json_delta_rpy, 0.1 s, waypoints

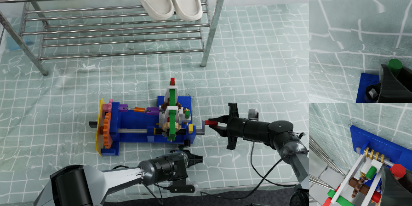R 286 -203 102, 42 62 -66, -86 6 -50, 16. L 196 -95 34, 33 -19 -92, 7 98 -18, 15. Camera -8 -1 899, 43 -1 -90, -5 -100 -1

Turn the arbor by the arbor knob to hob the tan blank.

{"right": {"rotation": {"roll": 0.1, "pitch": 0.0, "yaw": 0.0}, "grip": 0.32}, "left": {"position": {"x": 0.0, "y": -0.1, "z": 1.9}, "rotation": {"roll": 0.6, "pitch": -0.1, "yaw": 0.7}, "grip": 0.00}}
